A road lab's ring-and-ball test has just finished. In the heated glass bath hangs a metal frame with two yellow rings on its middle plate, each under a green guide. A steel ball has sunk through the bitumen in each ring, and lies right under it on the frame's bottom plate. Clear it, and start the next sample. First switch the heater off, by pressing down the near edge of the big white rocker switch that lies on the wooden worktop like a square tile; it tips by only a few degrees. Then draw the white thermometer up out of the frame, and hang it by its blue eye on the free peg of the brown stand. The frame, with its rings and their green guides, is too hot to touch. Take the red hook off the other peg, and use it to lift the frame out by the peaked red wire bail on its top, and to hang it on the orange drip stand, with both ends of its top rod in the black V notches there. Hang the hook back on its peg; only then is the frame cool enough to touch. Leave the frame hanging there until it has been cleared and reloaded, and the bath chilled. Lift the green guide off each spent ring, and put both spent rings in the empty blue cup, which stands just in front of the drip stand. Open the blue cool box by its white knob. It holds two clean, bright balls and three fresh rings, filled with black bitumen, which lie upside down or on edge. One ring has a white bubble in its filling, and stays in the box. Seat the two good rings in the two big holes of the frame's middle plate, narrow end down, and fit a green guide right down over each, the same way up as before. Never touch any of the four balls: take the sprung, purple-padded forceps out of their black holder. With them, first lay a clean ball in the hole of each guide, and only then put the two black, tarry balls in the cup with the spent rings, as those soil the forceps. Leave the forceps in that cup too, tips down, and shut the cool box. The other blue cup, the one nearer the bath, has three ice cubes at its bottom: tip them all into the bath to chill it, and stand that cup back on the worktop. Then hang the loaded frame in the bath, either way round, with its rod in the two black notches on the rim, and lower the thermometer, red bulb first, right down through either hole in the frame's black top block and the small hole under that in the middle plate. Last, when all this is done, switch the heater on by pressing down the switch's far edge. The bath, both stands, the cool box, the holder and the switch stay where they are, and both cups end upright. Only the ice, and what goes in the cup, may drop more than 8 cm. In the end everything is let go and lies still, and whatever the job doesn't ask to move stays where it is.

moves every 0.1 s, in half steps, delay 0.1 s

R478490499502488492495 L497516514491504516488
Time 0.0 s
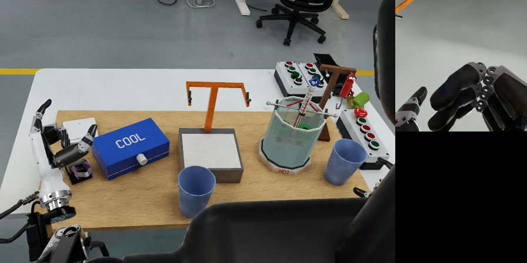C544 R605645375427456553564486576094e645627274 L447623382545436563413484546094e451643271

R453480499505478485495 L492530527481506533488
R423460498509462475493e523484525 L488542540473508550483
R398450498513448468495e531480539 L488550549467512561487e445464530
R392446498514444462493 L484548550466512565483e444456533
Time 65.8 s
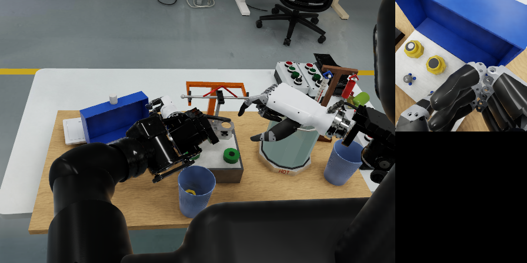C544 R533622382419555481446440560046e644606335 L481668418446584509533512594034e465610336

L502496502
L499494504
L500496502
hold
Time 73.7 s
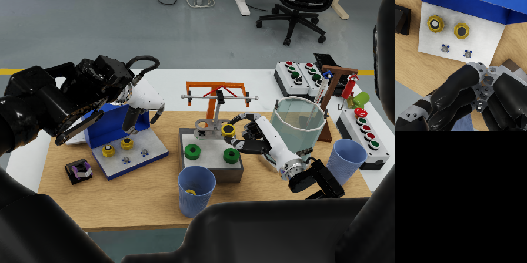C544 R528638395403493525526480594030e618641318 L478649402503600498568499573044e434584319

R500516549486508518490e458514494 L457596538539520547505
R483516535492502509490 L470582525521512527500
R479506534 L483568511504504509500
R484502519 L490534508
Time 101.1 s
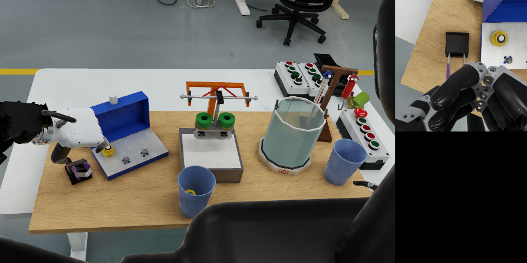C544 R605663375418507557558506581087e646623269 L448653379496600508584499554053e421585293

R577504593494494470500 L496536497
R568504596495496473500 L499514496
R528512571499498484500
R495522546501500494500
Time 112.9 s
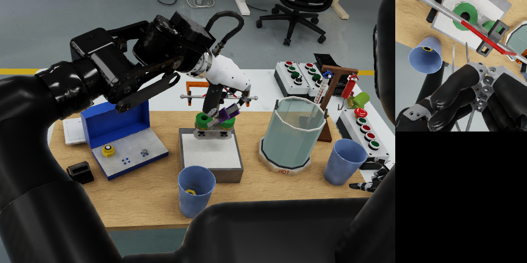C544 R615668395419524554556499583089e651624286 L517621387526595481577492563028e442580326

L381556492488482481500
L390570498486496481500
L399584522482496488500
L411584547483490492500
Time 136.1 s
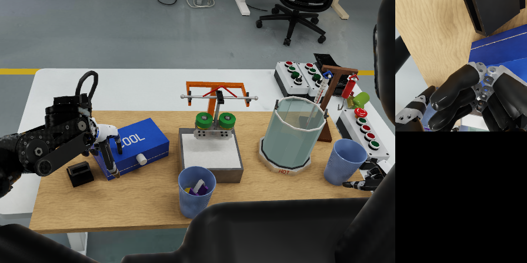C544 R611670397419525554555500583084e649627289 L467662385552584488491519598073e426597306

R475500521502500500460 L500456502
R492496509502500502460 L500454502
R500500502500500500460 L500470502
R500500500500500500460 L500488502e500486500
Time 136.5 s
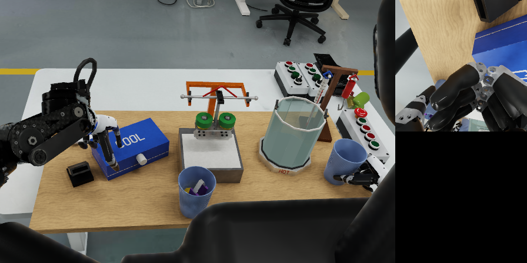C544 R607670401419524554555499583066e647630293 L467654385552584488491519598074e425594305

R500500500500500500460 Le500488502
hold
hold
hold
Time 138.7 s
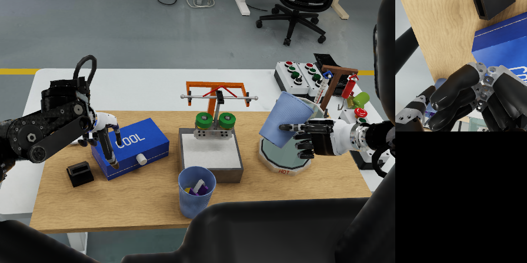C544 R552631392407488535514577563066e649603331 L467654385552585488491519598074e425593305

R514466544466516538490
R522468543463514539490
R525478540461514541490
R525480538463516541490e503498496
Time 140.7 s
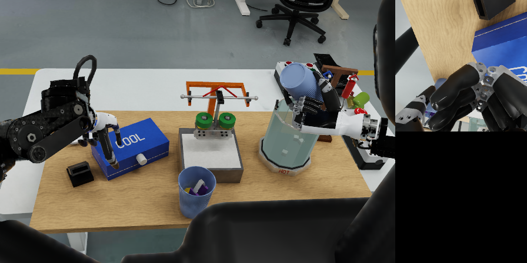C544 R565614412461460583431573503066e648612327 L467654385552585488491519598074e425593305

hold
R491508492510498480490
R481514484520494461490
R473514474529488447490
R471516472535486438490
R475516470541484439490
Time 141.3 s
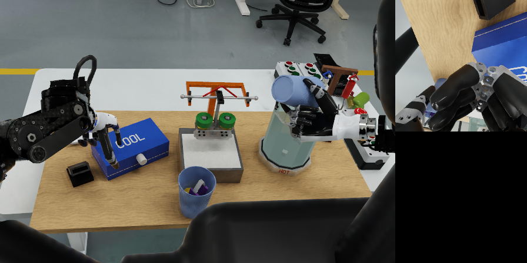C544 R560620408441464572463592515066e649606329 L467654385552585488491519598074e425593305

R479514471542480443490
R477522465544480444490e503450515
R470522457548480445490e501452516
R470518455552480447490
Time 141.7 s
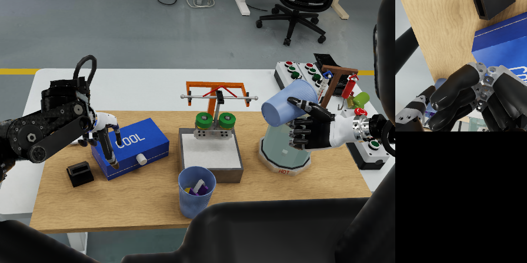C544 R555627400418475552500590543066e650597332 L467654385552585488491519598074e425593305

R473522454551480449490
R493526443550480455490
R510522439551480461490
R559526441548484467490
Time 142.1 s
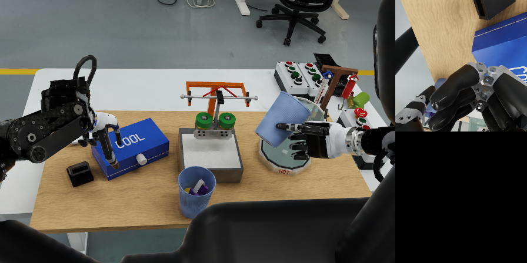C544 R554633390406490533520562576066e652592330 L467654385552585488491519598074e425593305

R595524444546488475490
R623540478544502472490
R627550508541510470490
R622554531535516468490
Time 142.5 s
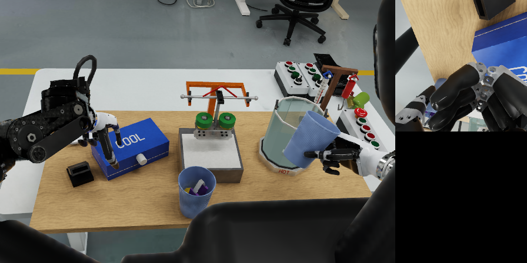C544 R575638385404498527526527593066e659587319 L467654385552585488491519598074e425593305

R616558540529522467490
R605564546521524470490
R596570548513526474490e504584460
R585600532498528479490
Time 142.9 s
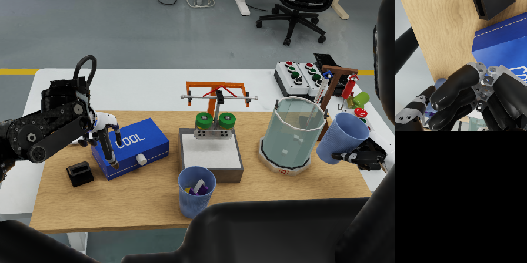C544 R597644399411510544544496590066e660593314 L467654385552585488491519598074e425593305

R573628513485530485490
R534592513493516493490
R507588495494506501490
R495558493
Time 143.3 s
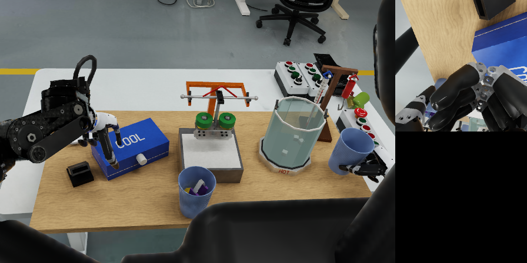C544 R607665402419519555555498583066e658608310 L467654385552585488491519598074e425593305

R495536495e486544477
R496518497500498500532e490530478
R499526485494500501532
R497508493498500502522
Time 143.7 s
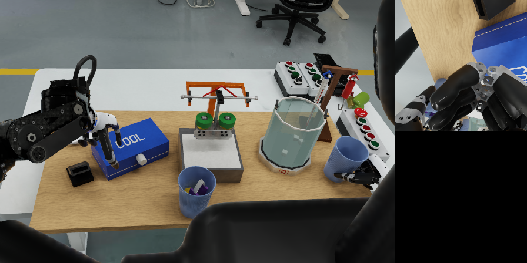C544 R607669401418519555555498583087e656614308 L467654385552585488491519598074e425593305

R498502498498500502505
R498504498
R498502498
hold
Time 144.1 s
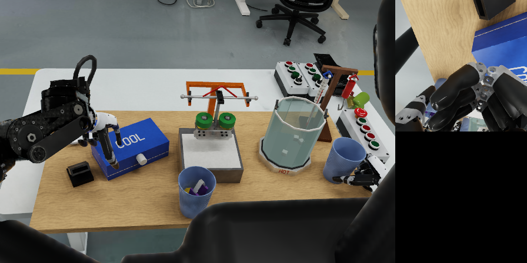C544 R607670401418519554555499583089e657613307 L467654385552585488491519598074e425593305

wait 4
R519496488
R538492475
R549478469503496496495
R549464469503492496495e524460454
R526432491506482493492e521452468
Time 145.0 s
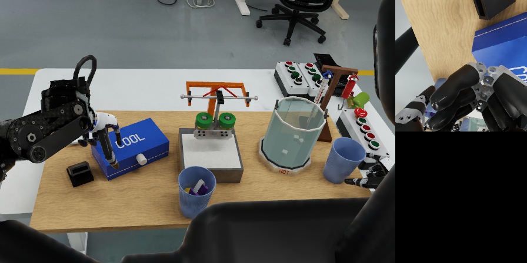C544 R615662398417517553553496585089e660606303 L467654385552585488491519598074e425593305

R500422500506474493493
R480394516510470490490
R471390523509470487492
R446392526506470483489
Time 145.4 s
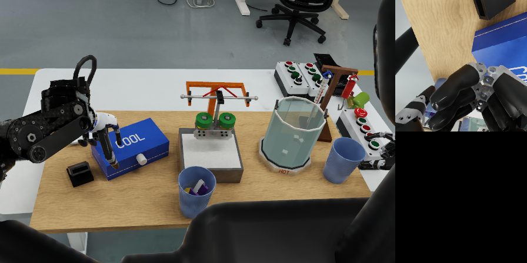C544 R611644399409520535534490594075e663596302 L467654385552585488491519598074e425593305

R427400526502472478493
R407404526501474478491
R397414526501476478493
R381422523500476480491
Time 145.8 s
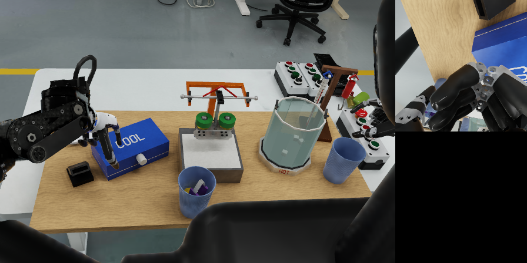C544 R595628403409538517515490598061e661591311 L467654385552585488491519598074e425593305

R371432521498476481493
R363438519499476484491
R361442519499478484494
R359452512501478484492
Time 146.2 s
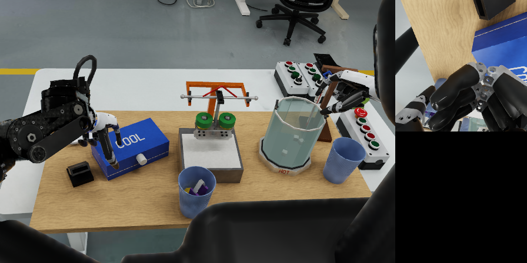C544 R571620406415553502500495600048e651593330 L467654385552585488491519598074e425593305

R355456509503478486494e417406595
R364448515509480487492
R361440519515478489493
R364470505509480487492
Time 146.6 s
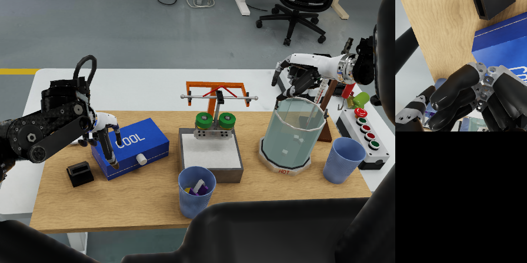C544 R545616409422562491485495599036e634582347 L467654385552585488491519598074e425593305

R372484498506480489495
R405498495505488495500
R435520491503494496500e448482514
R468518496e474482505
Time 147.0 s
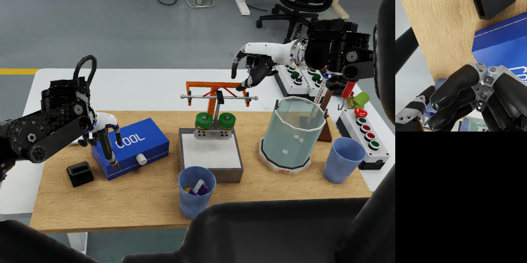C544 R527617408427567487477494597031e619578354 L467654385552585488491519598074e425593305

R486492499
R498494502
hold
hold
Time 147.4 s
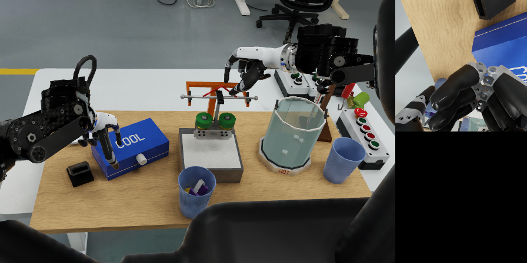C544 R524617408427567486476493597031e615576354 L467654385552585488491519598074e425593305

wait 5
R490510498
R482518496
R479524494
R478524496e477482501
R486516497500500500471e484478499
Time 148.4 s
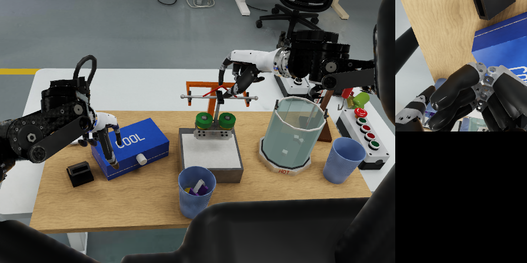C544 R521622407427567486476494597031e613576355 L467654385552585488491519598074e425593305

R492492500502498500471
R497502495
hold
hold
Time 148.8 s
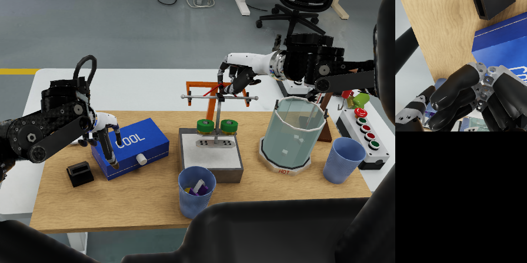C544 R520621407427567486476493597000e612574355 L467654385552585488491519598074e425593305

hold
hold
hold
hold
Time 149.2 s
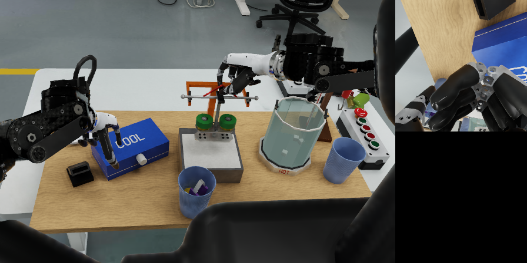C544 R520621407427567486476493597000e611574355 L467654385552585488491519598074e425593305

hold
hold
hold
hold
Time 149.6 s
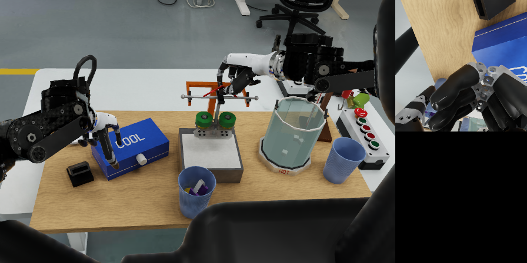C544 R520621407427567486476493597000e611574355 L467654385552585488491519598074e425593305

hold
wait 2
R500490500
R500480500
R500472500
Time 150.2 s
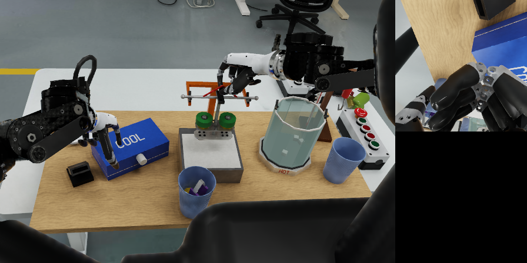C544 R520620407427567486475494597000e611572354 L467654385552585488491519598074e425593305

R502472502e498458491
R500466500e497448487
R496446499505500503500
R500446480
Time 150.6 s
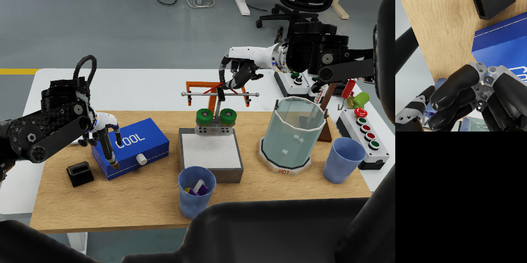C544 R520614406427567486476494597000e612566352 L467654385552585488491519598074e425593305

R506452458
R522452443502494502500e535444468
R538454436502490502500e554440458
R555444452505490503500
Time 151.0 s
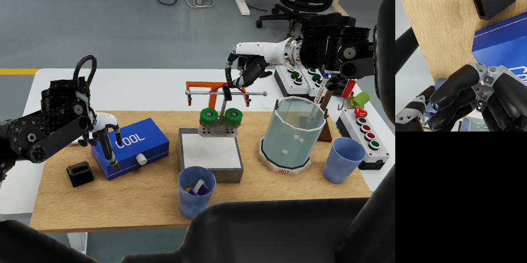C544 R524607394428567482472495596000e618558348 L467654385552585488491519598074e425593305

R566452465504494503500
R581456494502506502500
R584450519502514502500e556468446
R587452542502520502500e541468449
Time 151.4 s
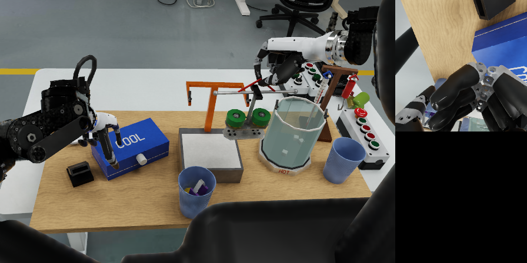C544 R540601392428568483474496596000e630553340 L467654385552585488491519598074e425593305

R579444551505522503500
R577460561504526503500
R579476563502530502500
R577492565502532502500e505488485
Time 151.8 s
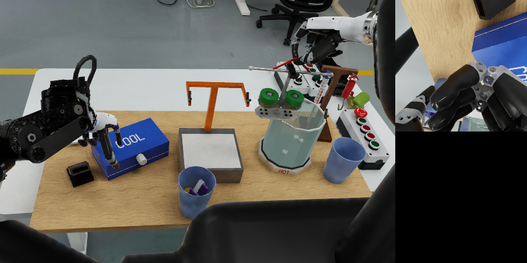C544 R557593403426567498492494599000e635550333 L467654385552585488491519598074e425593305

R575506564502532502500e498486489
R554504554504526501500
R546514546502522500500
R536520534500516500500
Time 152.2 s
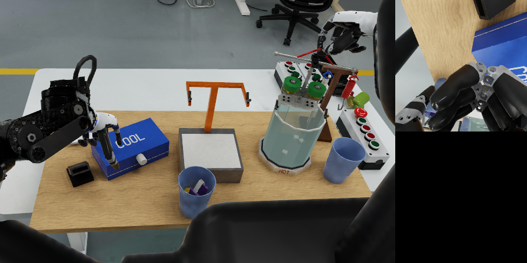C544 R570596415427567513512493599000e636549332 L467654385552585488491519598074e425593305

R527516526502512502500
R512508513502506502500e489484496
R504504503e487482493
R487480502
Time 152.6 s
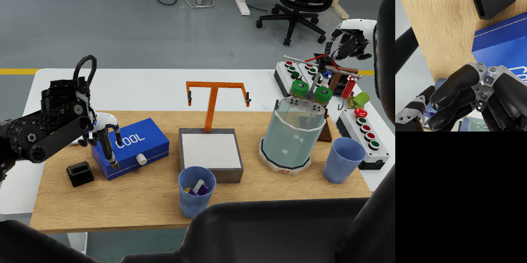C544 R574600418428567517518494598000e635549333 L467654385552585488491519598074e425593305

R492490500
R498496502
R498496502
hold
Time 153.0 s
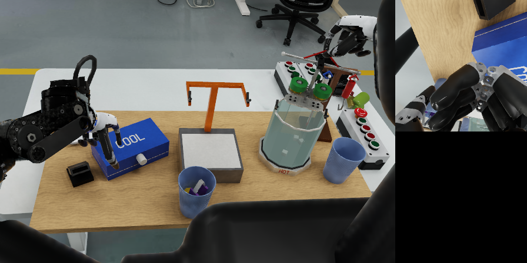C544 R573598418428567518518493598000e635548332 L467654385552585488491519598075e425593305

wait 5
R501504496500492500500
R502508492500482500500
R506520491498484500500
R509528494498488500500e507502495
R507546495498494500500e500504502
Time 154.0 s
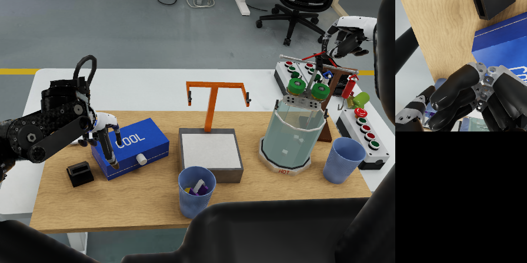C544 R573601417426567509506493600000e636549332 L467654385552585488491519598075e425593305

R500554498
R500570498
R503578496
R501578496
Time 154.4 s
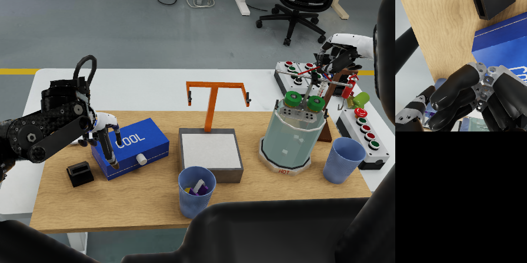C544 R573612418426566510505491599000e636552335 L467654385552585488491519598075e425593305

R501578496
R501576496
R501574496
R501560496
